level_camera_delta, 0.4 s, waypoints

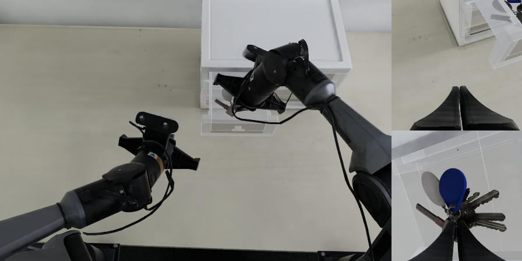R 95 709 394, -26 95 14, 91 30 -29, 2. L -61 689 298, 21 71 68, 95 2 -31, 0. Camera 897, 0 91 42, 100 1 0

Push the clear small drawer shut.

R506457492511511504498 L500500500
